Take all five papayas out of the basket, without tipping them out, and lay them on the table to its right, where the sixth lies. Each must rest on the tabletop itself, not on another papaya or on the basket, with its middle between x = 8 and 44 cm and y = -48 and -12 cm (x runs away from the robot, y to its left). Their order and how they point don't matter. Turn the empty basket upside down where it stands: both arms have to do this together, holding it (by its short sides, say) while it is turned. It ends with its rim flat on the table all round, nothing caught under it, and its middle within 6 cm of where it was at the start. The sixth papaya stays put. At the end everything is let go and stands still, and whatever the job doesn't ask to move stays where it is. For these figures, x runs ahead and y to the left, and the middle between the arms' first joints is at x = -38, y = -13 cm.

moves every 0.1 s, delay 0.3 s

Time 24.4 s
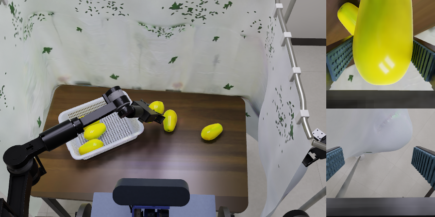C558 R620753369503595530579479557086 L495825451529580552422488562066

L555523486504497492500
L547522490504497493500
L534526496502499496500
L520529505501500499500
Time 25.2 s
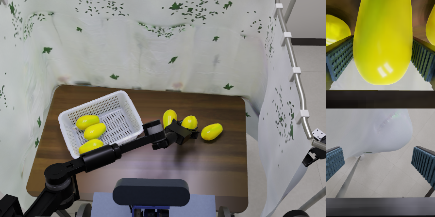C558 R620753369503595530579479557086 L532845445539568562415501553066

L502505501500501500520
L501501499500500500520
L501500499500500500517
L500500500500500500507
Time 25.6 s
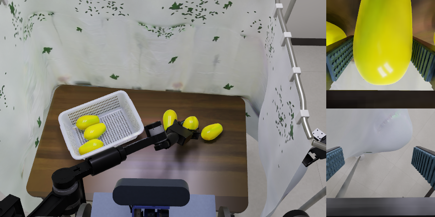C558 R620753369503595530579479557086 L533850447539568562415500553067

hold
hold
hold
hold
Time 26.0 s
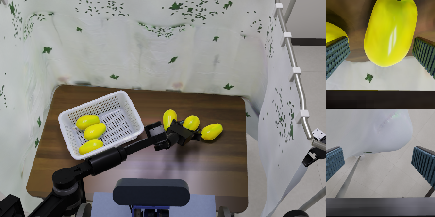C558 R620753369503595530579479557086 L533850447539568562415500553082

hold
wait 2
L499494498
L497488495
L489476492500500501500
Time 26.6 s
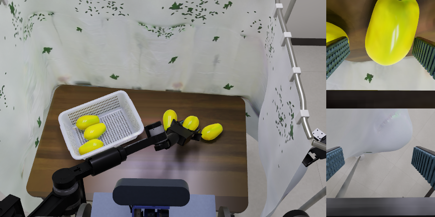C558 R620753369503595530579479557086 L533850447539568562415500553082

L482468489499500503500
L466469490497500507500
L449474493495499510500
L441476494494499512500
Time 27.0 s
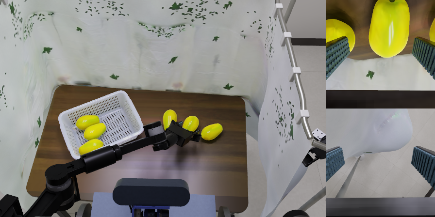C558 R620753369503595530579479557086 L531843442539569561415500553082

L437478497494499513500
L435482497493498513500
L435484496493498513500
L435488495493498513500
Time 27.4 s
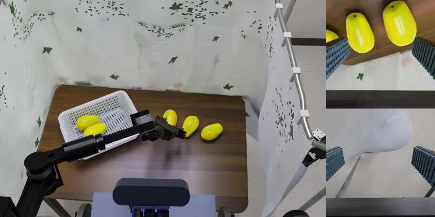C558 R620753369503595530579479557086 L513834440529577557416492553082

L434491495493498513500
L434495495494499513500
L435498494494499513500
L434501495493498513500
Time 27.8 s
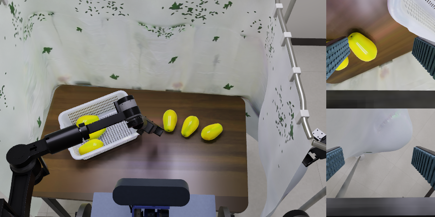C558 R620753369503595530579479557086 L482827438509587548418479553082

L435502494493498513500
L436508493493498514500
L437514493493499514500
L448516496495499511500
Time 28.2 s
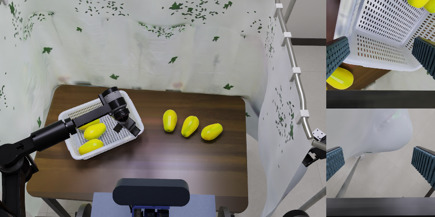C558 R620753369503595530579479557086 L453826436490591540423467555082

L458519496495499509500
L472514497496499507500
L484509498498499504500
L493505499
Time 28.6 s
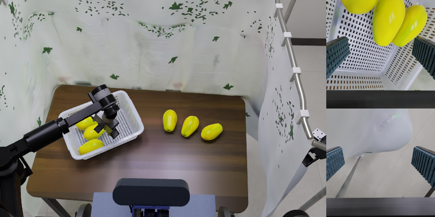C558 R620753369503595530579479557086 L431830435474591533429459557082

L498501500
hold
hold
L498505501
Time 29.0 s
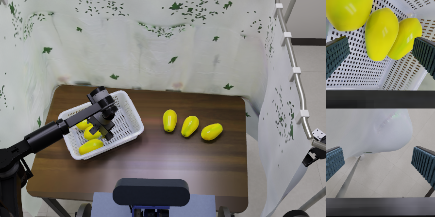C558 R620753369503595530579479557086 L423835434467590529431456558082

L497510502
L494518505
L491525507
L491526507
L492524507
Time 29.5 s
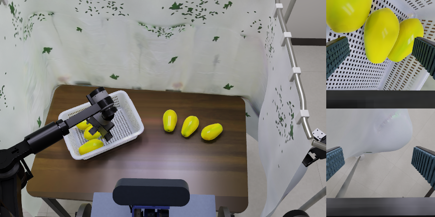C558 R620753369503595530579479557086 L422838435467590529431456558082

L495519504
L497516502
L499513501
L499511500
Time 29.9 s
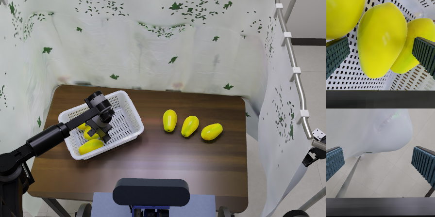C558 R620753369503595530579479557086 L418848438467590529431456558082

L500506500500501500490
L500500500500500500490
L500500500500500500490
L499503500500500500490
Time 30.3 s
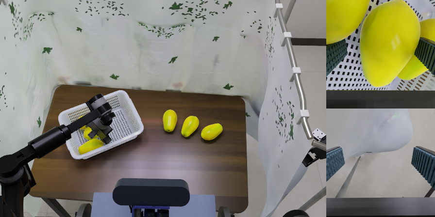C558 R620753369503595530579479557086 L418852439467590530431456558085

L500501500500500500490
L500500500500500500490
L500500500500500500490
L500500500500500500495
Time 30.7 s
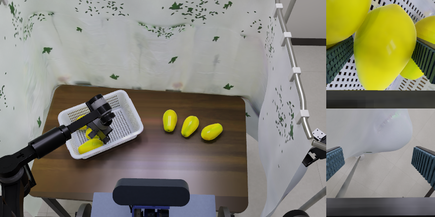C558 R620753369503595530579479557086 L418852439467590530432455558070

L500500500500500500495
L500500500500500500495
L500500500500500500505
hold
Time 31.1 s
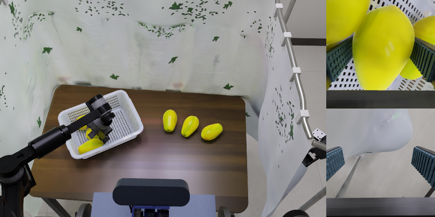C558 R620753369503595530579479557086 L418852439467589530432455558068

hold
L500493500
L500486500
L503471500
L506459499500501499500
L522457497501503496500
L535458495501504493500
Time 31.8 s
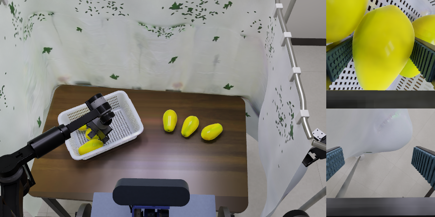C558 R620753369503595530579479557086 L418851438467590529431456558068

L549467492501505491500
L557475490502506490500
L562482489502507489500
L563488489502507489500
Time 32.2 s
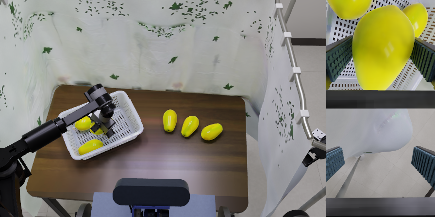C558 R620753369503595530579479557086 L427833436473591530432460561068

L564494488502507489500
L565498487501507489500
L565500487501507489500
L565500488502507489500
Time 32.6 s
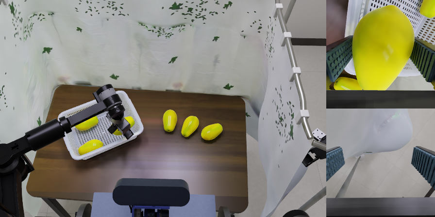C558 R620753369503595530579479557086 L456825430494594535432471567068

L564503487502507489500
L565505487501507489500
L564508487501507490500
L564511487502506490500
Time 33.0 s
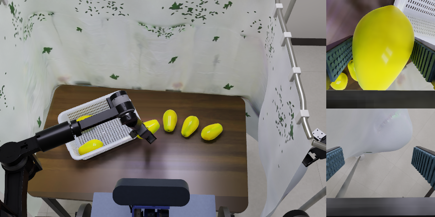C558 R620753369503595530579479557086 L484824425513592537435480573068

L565514486502507489500
L564516487501507489500
L562517487501506489500
L563517486501507489500
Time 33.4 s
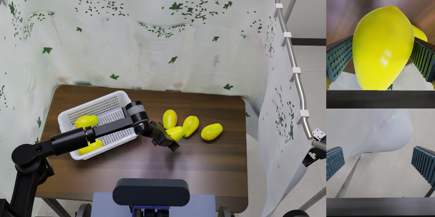C558 R620753369503595530579479557086 L512828419532588536440489579068

L557518488501506490500
L552517488501505491500
L535523494501503495500
L520530501
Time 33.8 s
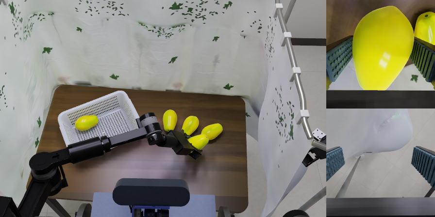C558 R620753369503595530579479557086 L538835413549581533447497584068

L514524501
L507519502
L506513500
L504511501
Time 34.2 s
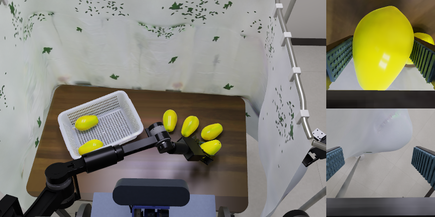C558 R620753369503595530579479557086 L551845412555577533449499586068

L502506500499501499518
L501501499500501499518
L500500500500500500515
L500500501500500500507
